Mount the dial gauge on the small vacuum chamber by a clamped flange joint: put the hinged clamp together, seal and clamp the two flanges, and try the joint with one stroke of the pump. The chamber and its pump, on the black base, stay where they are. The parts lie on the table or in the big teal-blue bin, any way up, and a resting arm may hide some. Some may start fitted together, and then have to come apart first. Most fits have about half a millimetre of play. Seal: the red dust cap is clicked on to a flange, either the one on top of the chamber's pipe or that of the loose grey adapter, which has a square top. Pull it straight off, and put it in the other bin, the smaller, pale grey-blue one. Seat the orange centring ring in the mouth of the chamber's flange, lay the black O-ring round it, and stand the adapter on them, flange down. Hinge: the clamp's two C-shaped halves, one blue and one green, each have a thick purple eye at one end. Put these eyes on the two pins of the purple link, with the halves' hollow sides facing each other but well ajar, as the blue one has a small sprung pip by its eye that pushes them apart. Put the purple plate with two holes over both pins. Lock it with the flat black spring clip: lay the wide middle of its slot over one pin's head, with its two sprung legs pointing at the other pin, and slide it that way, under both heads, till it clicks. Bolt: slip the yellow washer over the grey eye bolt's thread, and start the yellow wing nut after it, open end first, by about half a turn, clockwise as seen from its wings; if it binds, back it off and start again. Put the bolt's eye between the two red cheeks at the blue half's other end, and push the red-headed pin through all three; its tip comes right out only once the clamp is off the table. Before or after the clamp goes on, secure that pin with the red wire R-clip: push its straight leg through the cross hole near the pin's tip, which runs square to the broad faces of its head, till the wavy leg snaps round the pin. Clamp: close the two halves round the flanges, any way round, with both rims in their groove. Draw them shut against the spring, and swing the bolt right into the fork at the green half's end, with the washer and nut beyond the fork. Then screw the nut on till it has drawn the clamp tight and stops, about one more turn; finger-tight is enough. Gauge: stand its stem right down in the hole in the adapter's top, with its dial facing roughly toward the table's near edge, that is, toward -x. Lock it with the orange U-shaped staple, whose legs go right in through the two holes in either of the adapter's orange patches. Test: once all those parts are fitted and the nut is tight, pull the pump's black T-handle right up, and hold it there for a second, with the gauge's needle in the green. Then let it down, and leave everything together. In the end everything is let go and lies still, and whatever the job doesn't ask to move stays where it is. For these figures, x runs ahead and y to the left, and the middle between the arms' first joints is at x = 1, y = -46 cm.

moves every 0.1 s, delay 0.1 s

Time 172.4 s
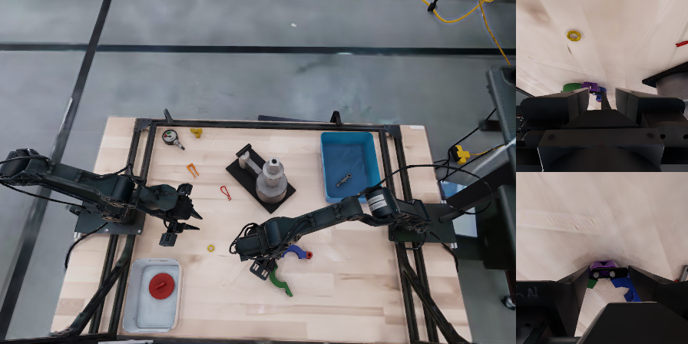C565 R514752298501600499554500584063 L457730316569571486520499598027

hold
R499498500
hold
R500493500
R500486500
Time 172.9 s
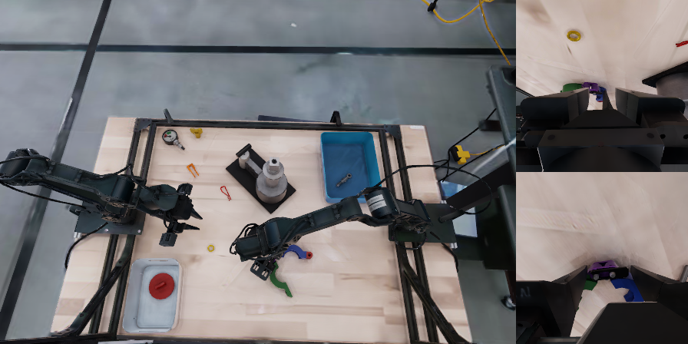C565 R514752298502600500553500585063 L457730316569571486520499598027

R499482500
R499483500
R500484500
R499483500
R500485500
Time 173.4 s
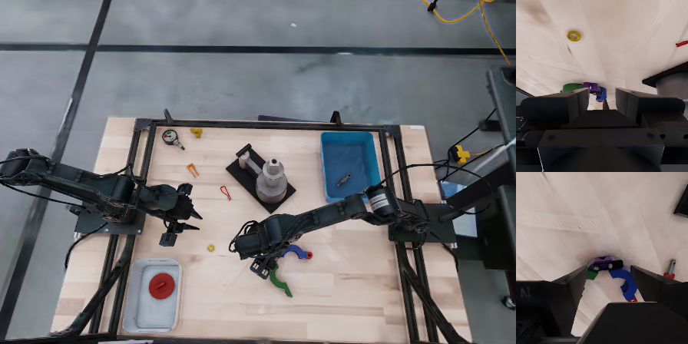C565 R514745298502600500553499585063 L457730316569571486520499598027

R500491500
R499496499
R499498499
R499498499
R499498500
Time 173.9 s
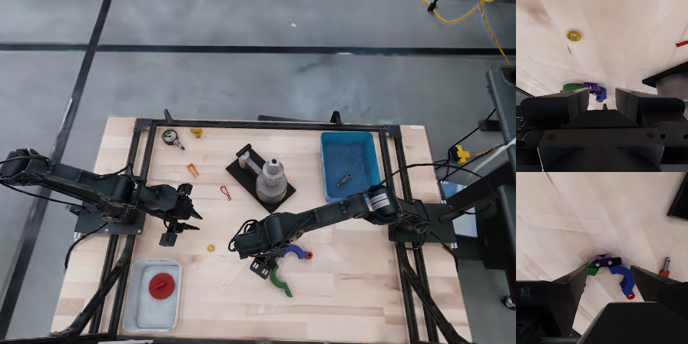C565 R514743298501600500553500585063 L457730316569571486520499598027

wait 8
R497496500501498503500
R490487499503493510500
R482474499506488519500
R477461498510485526500
R476451498512484530500
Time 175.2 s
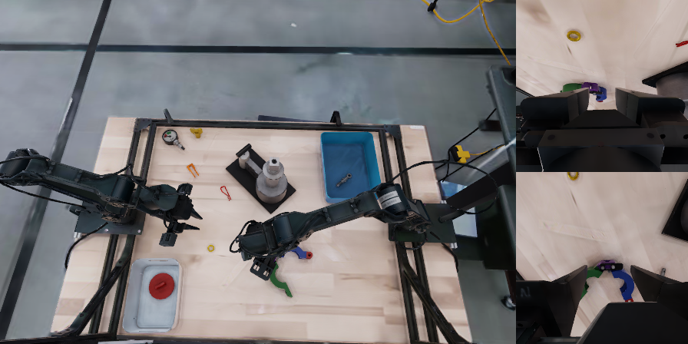C565 R507733297478597505540504592063 L457730316569571486520499598027

R479445498513485530500
R484445499512488527500
R491454500510492521500
R496471501507496514500
R499489501503498506500
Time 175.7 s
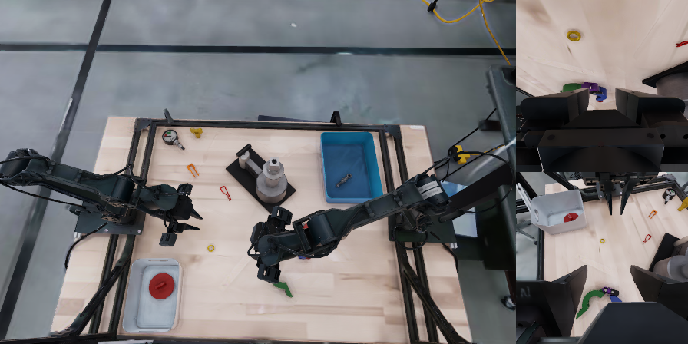C565 R499711297441579513521500598063 L457730316569571486520499598027

hold
hold
hold
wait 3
L500500500500499502500
L501502498498498506500
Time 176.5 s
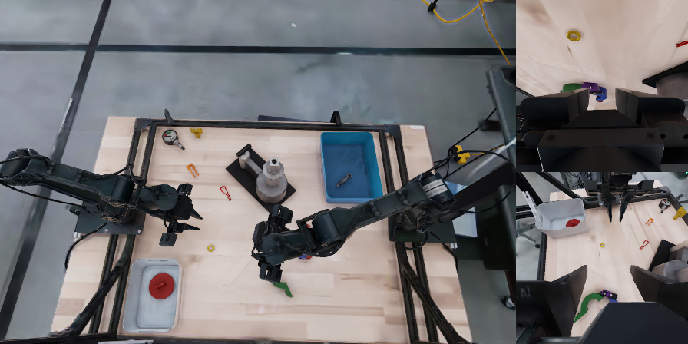C565 R499709297438577513520499598063 L457730315568572486520499598027

L503506494497496510500
L506509490496493514500
L507513488496491518500
L508515487496489520500
L507518485498489520500
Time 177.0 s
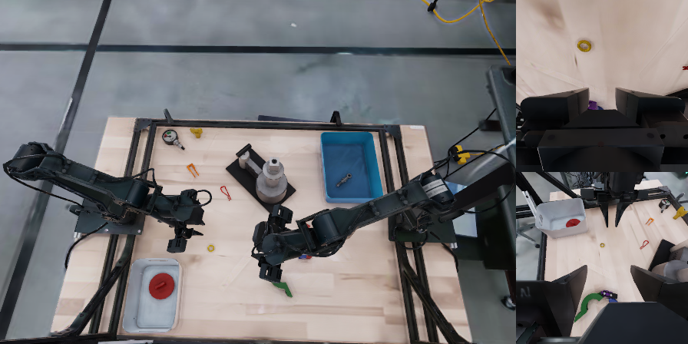C565 R499709297438577513520499598063 L459734311552585489509507599027

L508520484500488520500
L507522485502488519500
L505522486503488517500
L503520488503490514500
L503516491503493510500
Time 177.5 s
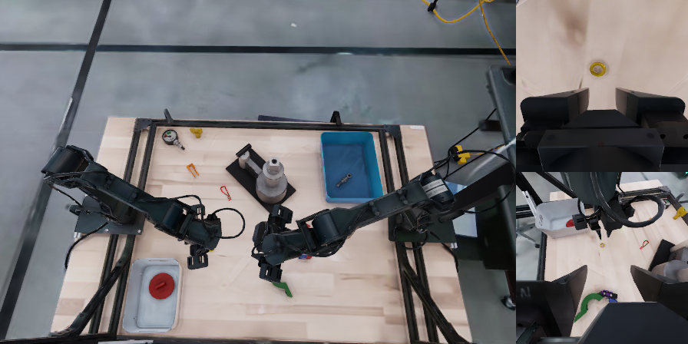C565 R499709297438577513520499598063 L462744304524597500486504599027

L502510495502496506500
L501504498
hold
hold
hold
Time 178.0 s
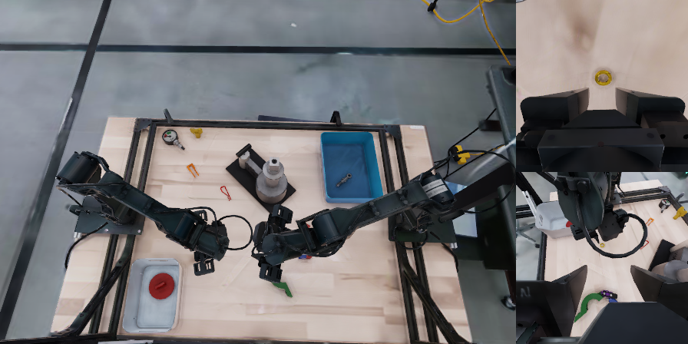C565 R499709297438577513520499598063 L462747303516599503481500598027

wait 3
L500504500500500499509
L500507500500500500509
L500508500500500500506
L501507501
L501506501
L501505501
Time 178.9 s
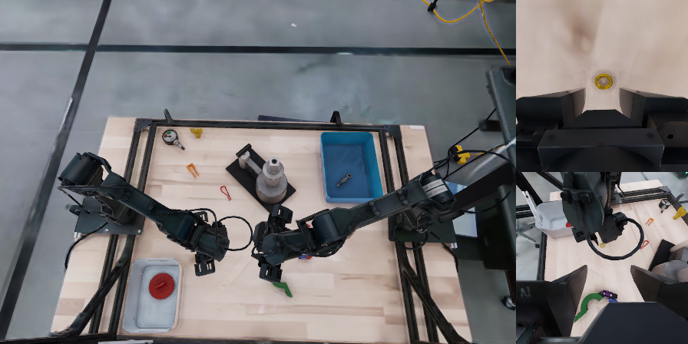C565 R499709297438577513520499598063 L463751303517599503481500598036

L500505501
L500505500
L500505500
L500505500
L500505501
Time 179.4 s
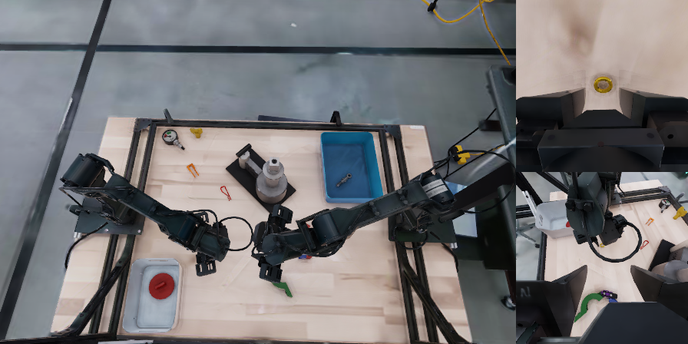C565 R499709297438577514520499598063 L463753303517599503481500598036

L500505501
L501505501
L501505501
L500505500
L500504500
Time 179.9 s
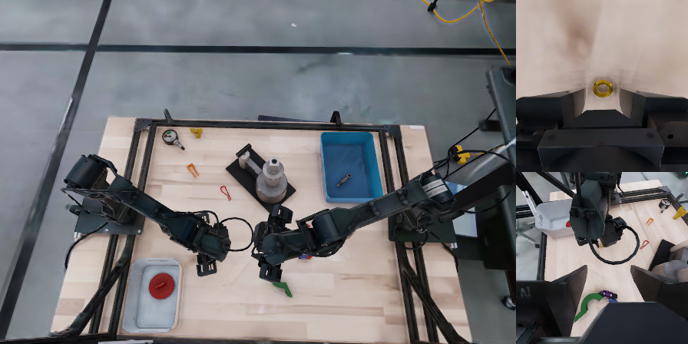C565 R499709297438577514520499598063 L463755303517599503481500598036

L500503500
hold
hold
hold
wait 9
R500500499500501500464 L499501500500500500464
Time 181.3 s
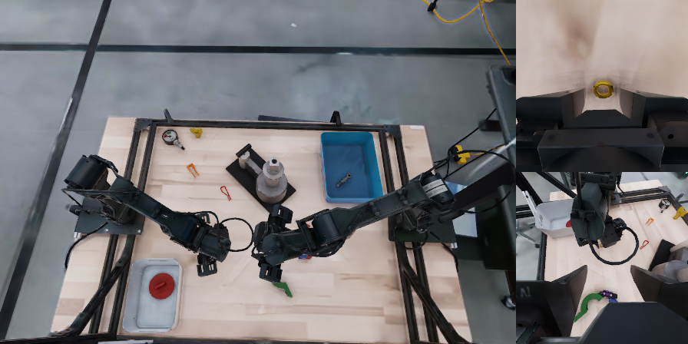C565 R499709297438577514520499598063 L463756303517598503481500598036

R500500500500500500464 L499501501500499500464
R500500501500500500477 L499501501500500501477
L499501501500500501480
L500501500500500500480
L499501499500500500480
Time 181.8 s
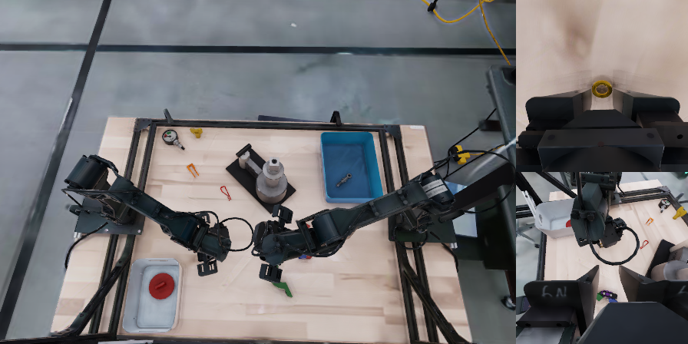C565 R499709297438577514520499598027 L464756303517598504480500598021

hold
R500500500508491498500 L499496501
R500500500515484497500 L498492500
R500500499517481497500 L499490500
R500501500515483497500 L500490500
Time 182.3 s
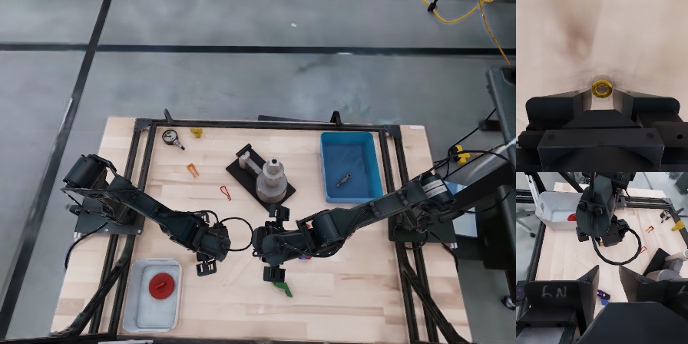C565 R499709297438577514502483599027 L463753303517599503481500598021

R500501500510488498500 L500493500
R499499500507492499500 L500494500
R500500500506493498500 L500494500
R500500499506493499500 L500493501
R501501500505494499500 L500493501
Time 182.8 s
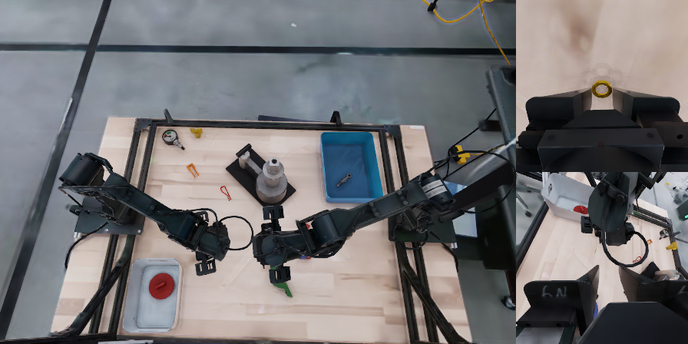C565 R499709298438577514486471595027 L463750303517599503481500598021

R501501500505494499500 L500494500
R500499499504495499500 L501495500
R500500499504495499500 L500495500
R500500499504495499500 L500495500
R500501500505495499500 L500495500
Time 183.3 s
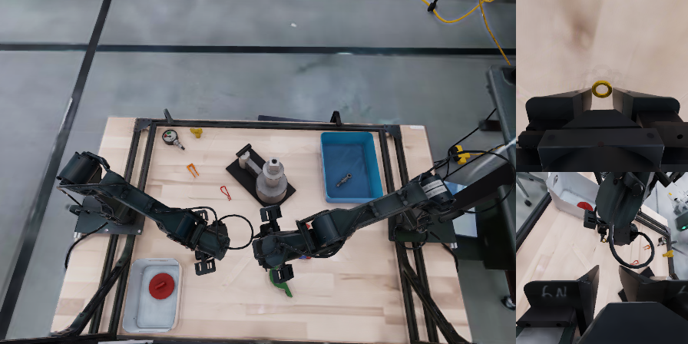C565 R499709298438577515476464590027 L463748303517599503481500598021

R500500500504495499500 L500495500
R500499500504495499500 L500495501
R500500500504495499500 L500495501
R500500500504495499500 L500495500
R500501500505495499500 L500495500
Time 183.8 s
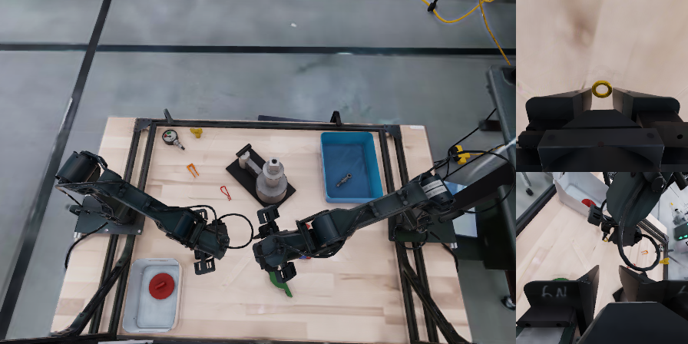C565 R499709298439578514468459586027 L463745303517599503481500598021

R500500500504496500500 L500496500
L500498500
hold
hold
hold
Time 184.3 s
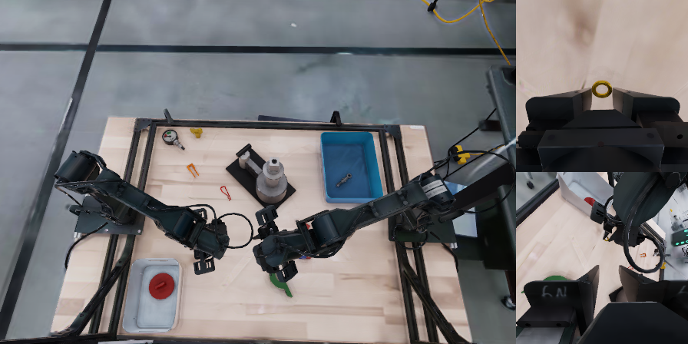C565 R499709298438577515464456582027 L463744303517599503481500598021

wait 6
R502501507501500499500
R509505527503500495500
R521509552505500490500
R536514572507500486500
R552518581507499482500
R566522582505499480500
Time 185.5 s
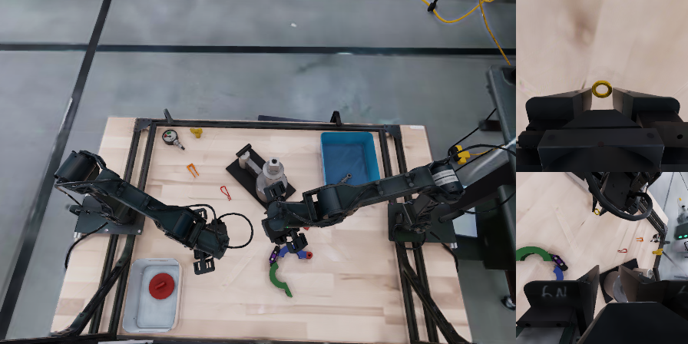C565 R510713320450584521458456579027 L463744303517599503481500598021

R579524575502498479500
R586525561499498480500
R586524546496498482500
R579522529494498485500
R568520516493498489500
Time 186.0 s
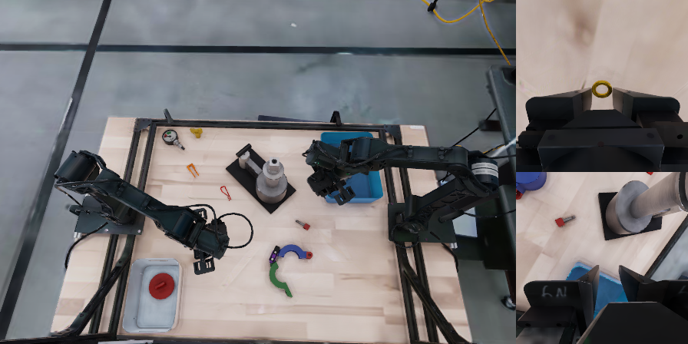C565 R555724353482597517443476579027 L463744303517599503481500598021

R551516507494498492500
R531509502496499496500
R512503499
R502501499
hold
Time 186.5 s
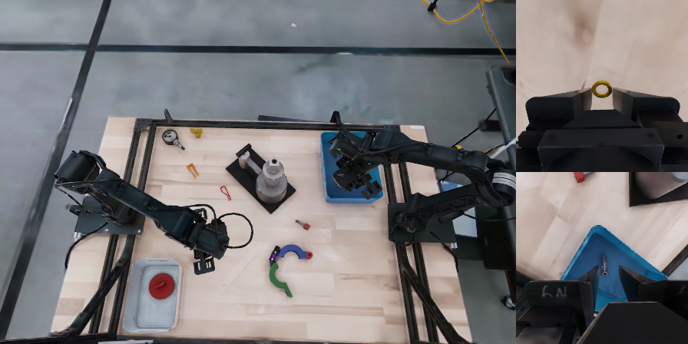C565 R569728354489599511441484579027 L463744303517599503481500598021

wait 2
R502506503499500499500
R506521513496499497500
R512537522493499495500
R517545525490499495500
R520543520490499496500
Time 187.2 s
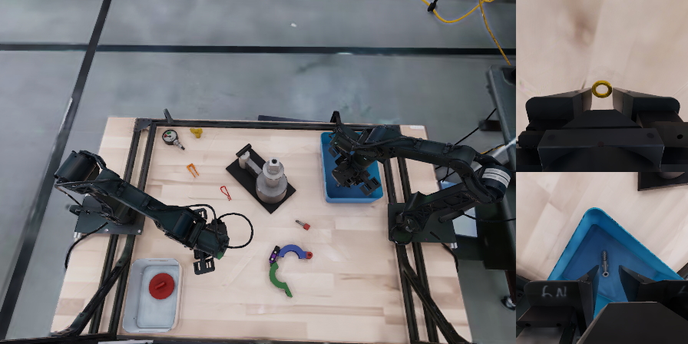C565 R574741361494600502440495580027 L463744303517599503481500598021

R515529512493499498500
R506512504
R501502501
hold
hold
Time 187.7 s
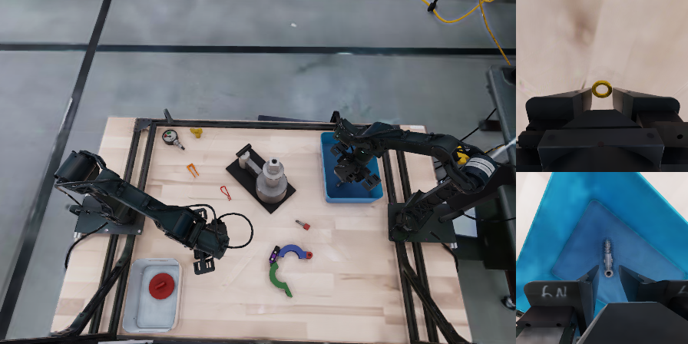C565 R578748364495600496439501580027 L463744303517599503481500598021

hold
R500504499
R499507500500499501500
R499507500
R499506500500498500500
R500506500
R500506500
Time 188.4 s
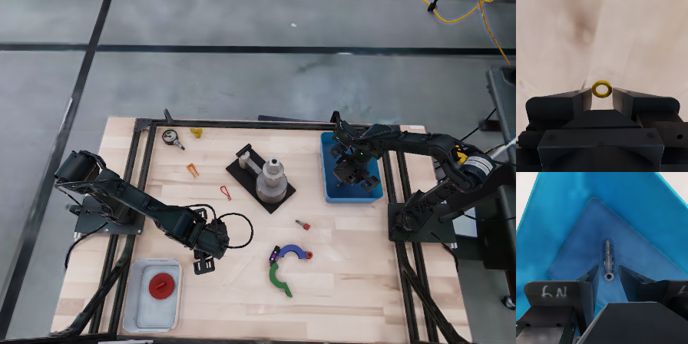C565 R578751364495600495438501578027 L463744303517599503481500598021

R500505500
R500505500500499500500
R500504501
R500504500
R500505500
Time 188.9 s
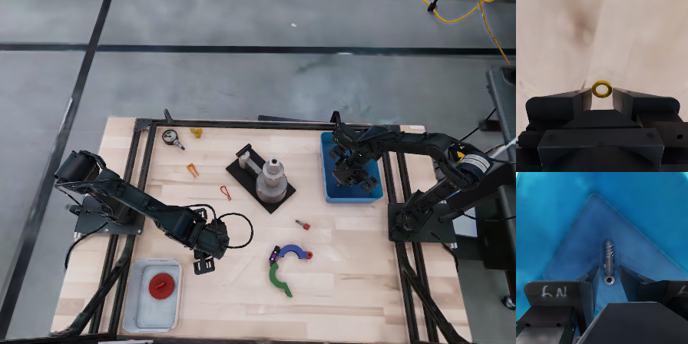C565 R578753364495600495437501578027 L463744303517599503481500598021

R500505500
R500505500
R500505500500499500500
R499505500
R500504500
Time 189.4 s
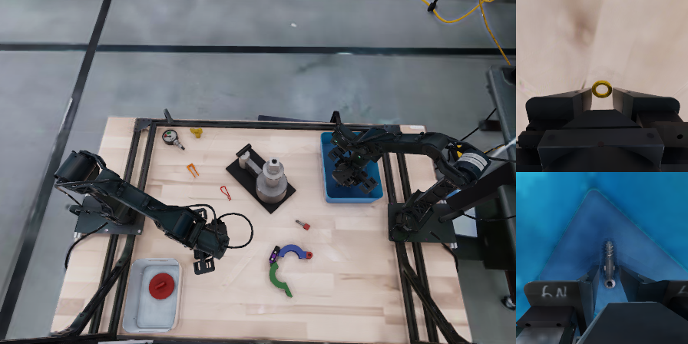C565 R577756364495600495437500577027 L463744303517599503481500598021

R500502500
hold
hold
hold
R500500501500500500473
R500501500500500500473
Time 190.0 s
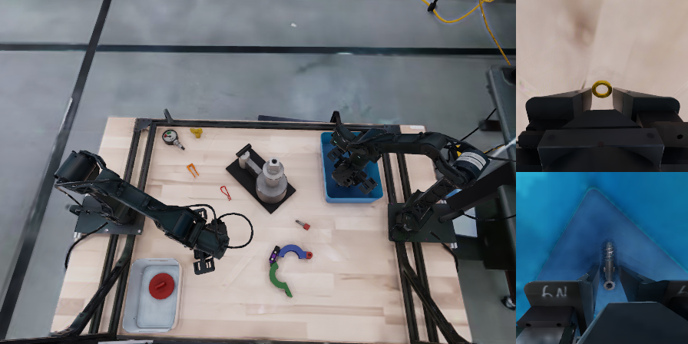C565 R577756364495600495436500577021 L463744303517599503481500598021

R501501499500500500486
R501501499500500500486
R501500500500500499486
R501495500 L500494500499498500490
R501490500 L500488500498496499490
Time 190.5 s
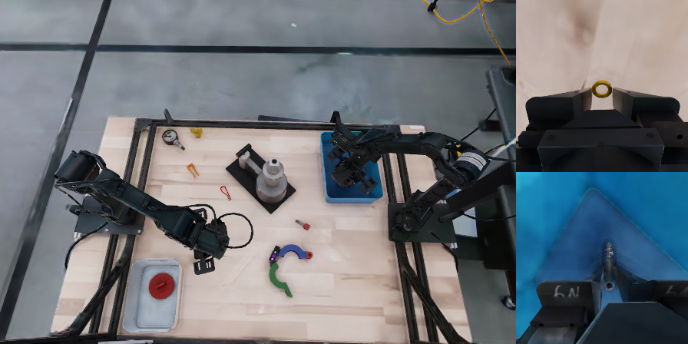C565 R577756364495600496436500577015 L463743303517598503480500598021

R499487500 L500485500498494498490
R499487500 L500485500498494498490
R500487500 L500485500498494499490
R500487501 L501485500498494499490
R499490500 L500489500498496499490
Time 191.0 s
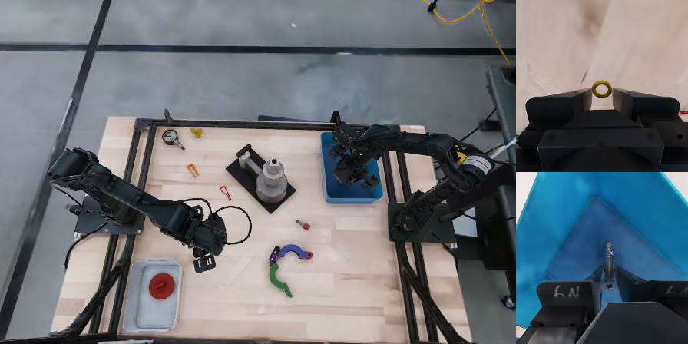C565 R577749364495600495436501577015 L463736303519598502470504595021

R498490498499500501490 L502490498498496499490
R496488496 L504491496498496499490
R495486495499500501490 L505490494498495499490
R495486495498500501490 L505490495498495499490
R495486494 L505490495498495499490
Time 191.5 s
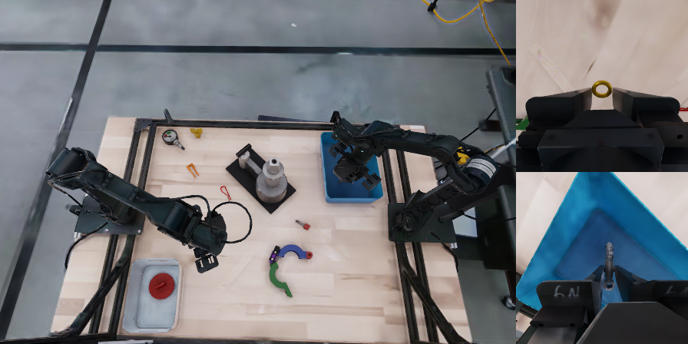C565 R576745362494600494436501577015 L465732301521598501464507593021

R495486494498500501490 L506490495498495499490
R496486494498500502490 L505490494498495499490
R497489496 L504491495498496499490
R495489495499500501490 L505493494498496499490
R494489493498500501490 L508493493499496499490
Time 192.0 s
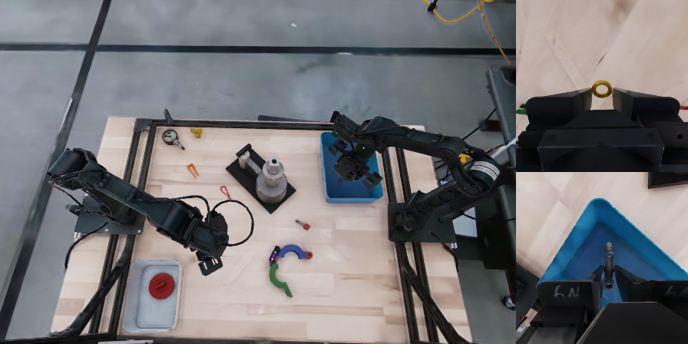C565 R573738360492599491436502577015 L468727298523597499456511589021

R494487493497500502490 L509492491498496499490
R494488492497500502490 L509492491498495499490
R494488493 L509493491498495499490
R493488492498500501490 L509492491498495499490
R493487493497500501490 L508492492498495499490
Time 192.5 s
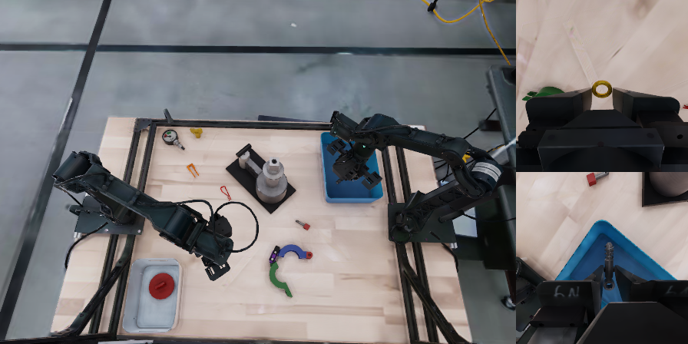C565 R570732356490599487436504577015 L472723293525597498449515585021

R494488493497499501490 L507493492499496499490
R495489493498500501490 L508493492499496499490
R494489492498500502490 L509492492498496499490
R494488492498500502490 L509492491498495499490
R494488493497500502490 L509492491498495499490
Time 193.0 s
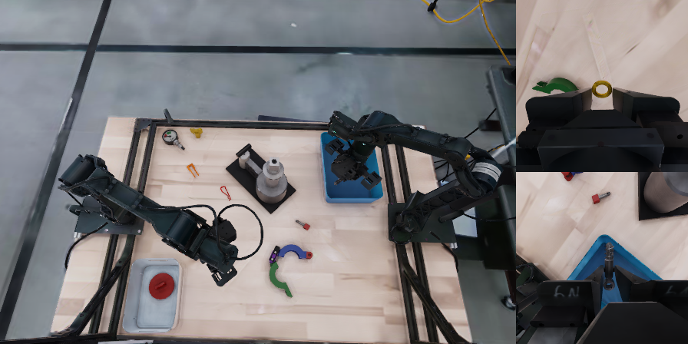C565 R567727353488598483436506576015 L476720290527596498444518581021

R494488493497500501490 L509492491498495498490
R494488492497500501490 L508492492498495499490
R494487492 L508492492498495499490
R494489493498500501490 L508493492498496499490
R494489493498500502490 L508493492499496499490
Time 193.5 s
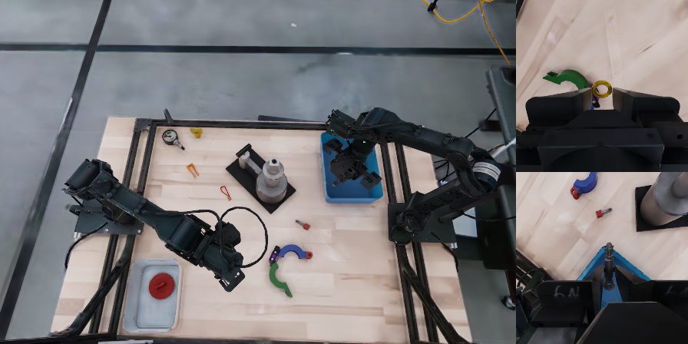C565 R564721349486597478435508576015 L481716285530595497437522574021

R494489492497500502490 L509492492499496499490
R494488493497500502490 L508492491498495499490
R494488492497499502490 L509492491498495499490
R493488492497500501490 L509492492498495499490
R493489491497500501490 L509492491498495499490
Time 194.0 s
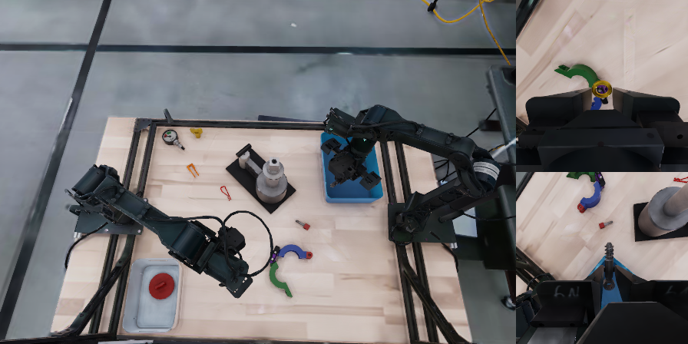C565 R561716345483595474435510575015 L485712280532595497432525569021

R493488492497500502490 L509493492498495499490
R494490493 L507494492498496499490
R494492491497500501490 L506494493498496499490
R492493490496500502490 L506495495498495499490
R491493489495500503490 L506495495498495499490
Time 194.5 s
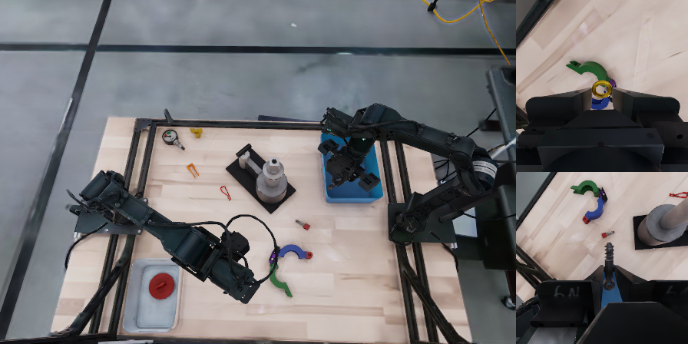C565 R557711341481593469435512575015 L489709276534594497427529562021

R491492490495500503490 L506495494498495499490
R491493489495499503490 L506494494498495498490
R491493489495499503490 L506494494498494498490
R492493489495500502490 L505495495498494499490
R494495493497500501490 L503497496499497500490
